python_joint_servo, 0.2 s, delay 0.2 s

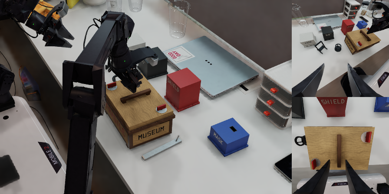R joints 45 118 117 -79 12 50, 327 -19 161, 24 -2 -97, -9 -100 0, 37. L joints 14 47 44 -43 37 25, 253 257 201, 67 -44 -60, -48 -87 10, 59. Camera -118 -784 890, 41 63 -66, 84 -55 0
right.servo_j([0.780, 2.053, 2.037, -1.381, 0.208, 0.867])
right.gripper.move(0.037)
left.servo_j([0.246, 0.812, 0.770, -0.759, 0.644, 0.431])
left.gripper.move(0.059)

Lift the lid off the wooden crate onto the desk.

right.servo_j([0.778, 2.051, 2.035, -1.375, 0.223, 0.871])
right.gripper.move(0.038)
left.servo_j([0.356, 0.716, 0.676, -0.692, 0.734, 0.547])
left.gripper.move(0.060)
